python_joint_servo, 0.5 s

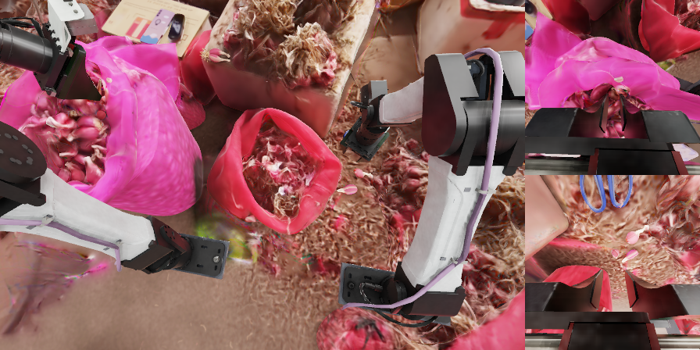R joints 8 140 71 -14 6 38, 362 -172 146, 13 -8 -99, -50 -87 1, 44. L joints 41 106 101 -82 27 85, 292 429 481, 33 -32 -89, -69 -72 0, 22. Camera 59 4 871, 26 13 -96, 17 -98 -8
right.servo_j([0.147, 2.447, 1.237, -0.240, 0.101, 0.664])
right.gripper.move(0.044)
left.servo_j([0.723, 1.858, 1.757, -1.434, 0.469, 1.477])
left.gripper.move(0.022)

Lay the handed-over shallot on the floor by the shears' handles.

left.servo_j([0.724, 1.855, 1.745, -1.437, 0.472, 1.478])
left.gripper.move(0.015)
